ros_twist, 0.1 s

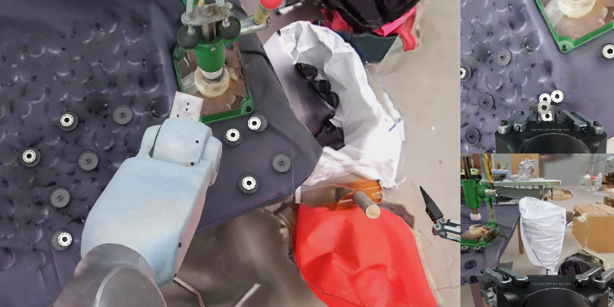R 412 -210 110, 95 14 -29, 15 -99 0, 103. L 567 213 41, 19 13 -97, -50 -84 -21, 21. Camera 291 183 1215, 22 -7 -97, -31 -95 0

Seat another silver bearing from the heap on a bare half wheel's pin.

right_twist: {linear: {x: 0.000, y: 0.000, z: 0.000}, angular: {x: 0.00, y: 0.00, z: 0.00}}
right_gripper: {position: 0.103}
left_twist: {linear: {x: 0.035, y: 0.088, z: -0.002}, angular: {x: -0.05, y: -0.07, z: 0.09}}
left_gripper: {position: 0.018}
